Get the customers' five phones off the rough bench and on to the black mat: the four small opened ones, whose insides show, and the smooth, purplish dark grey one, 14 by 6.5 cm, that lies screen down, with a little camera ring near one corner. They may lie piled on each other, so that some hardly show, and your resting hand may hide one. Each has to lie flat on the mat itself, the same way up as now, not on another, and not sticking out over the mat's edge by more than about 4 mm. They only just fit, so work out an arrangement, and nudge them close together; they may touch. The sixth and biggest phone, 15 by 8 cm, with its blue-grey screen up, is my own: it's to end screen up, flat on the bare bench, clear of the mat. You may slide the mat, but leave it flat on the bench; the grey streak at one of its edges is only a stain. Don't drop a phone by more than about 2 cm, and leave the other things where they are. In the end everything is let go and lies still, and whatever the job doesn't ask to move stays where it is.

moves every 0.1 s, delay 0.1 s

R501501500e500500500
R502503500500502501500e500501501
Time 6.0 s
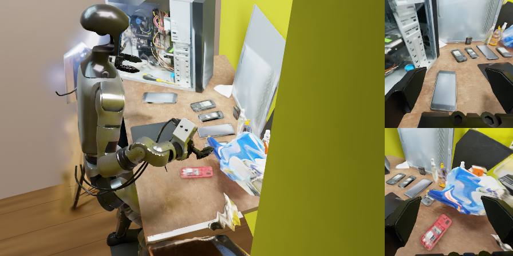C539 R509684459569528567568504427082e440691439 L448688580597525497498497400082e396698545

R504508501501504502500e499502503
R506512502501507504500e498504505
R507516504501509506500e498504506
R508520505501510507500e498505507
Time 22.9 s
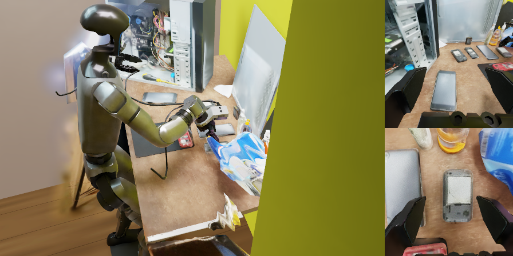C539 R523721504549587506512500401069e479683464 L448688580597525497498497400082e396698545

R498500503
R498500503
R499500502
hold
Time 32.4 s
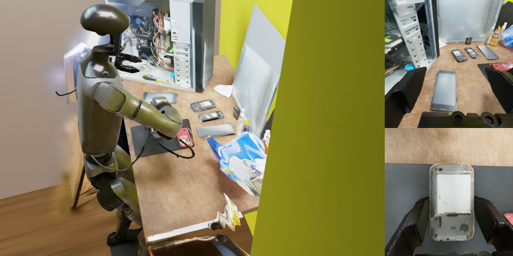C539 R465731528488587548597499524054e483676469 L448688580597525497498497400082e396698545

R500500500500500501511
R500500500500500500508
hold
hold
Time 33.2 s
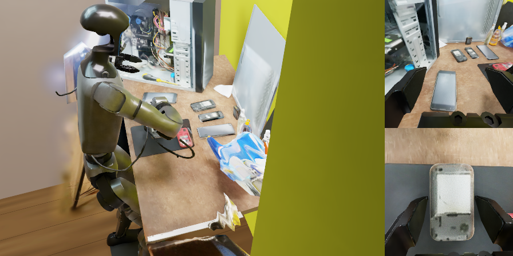C539 R465731528489587548597499525064e484676469 L448688580597525497498497400082e396698545

R500482501
R500475500500500501517
R499469500500500501517
R499477500500500501510
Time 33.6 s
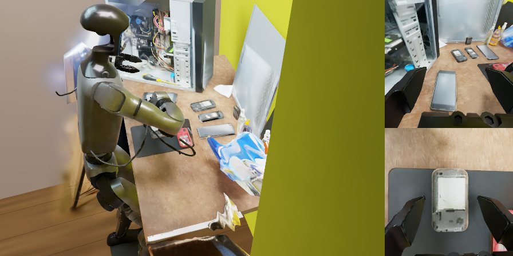C539 R465723529489587549597498525079e485674470 L448688580597525497498497400082e396698545

R498489500
R500497500
R501498501
R501498501
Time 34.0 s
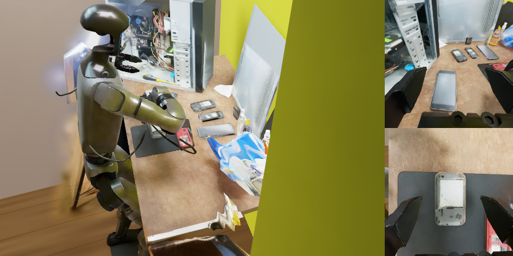C539 R465720529488587549597499525081e486672470 L448688580597525497498497400082e396698545

R501498500
hold
hold
hold
hold
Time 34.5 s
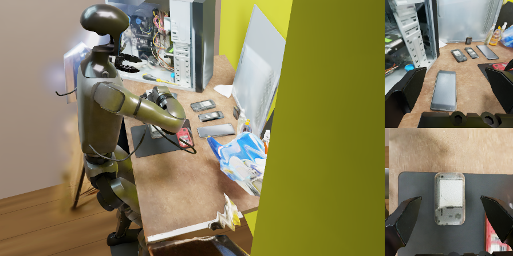C539 R465720529489586549597499523081e486672470 L448688580597525497498497400082e396698545

R503499503501502500500e500500500
R511498511503508500500e499501502
R523496521506517500500e499502504
R537493530509526500500e498504506
R551492533511534500500e498504507
R563492530512541500500e497505508
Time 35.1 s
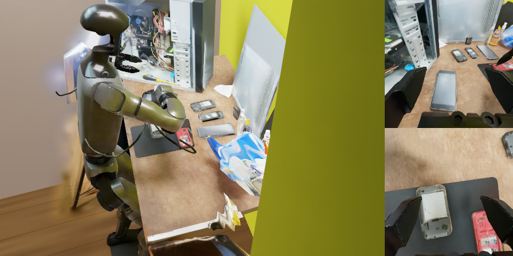C539 R476718538504582558600497498081e485673472 L448688580597525497498497400082e396698545

R573493521511547500500e496506509
R578495510509551501500e496506510
R579499495506554502500e496505510
R574504481504554503500e496505509
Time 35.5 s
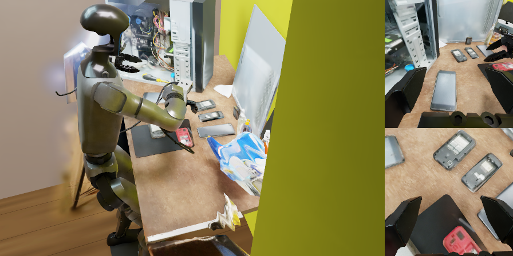C539 R502716542538575554582500442081e484674475 L448688580597525497498497400082e396698545

R564508470501552503500e496505508
R552511464499547504500e496504508
R538513463498541505500e496504507
R526512467497532504500e497503505
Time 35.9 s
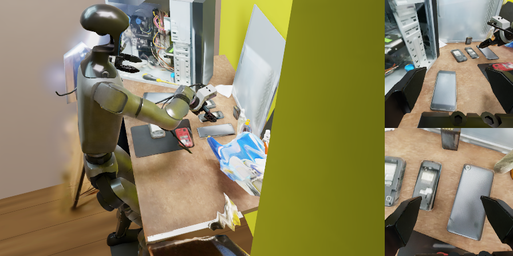C539 R521719531558578524536502407081e483676478 L448688580597525497498497400082e396698545

R514508477498520503500e498502503
R507504488499510501500e499501501
R502501496499503500500
R501501498
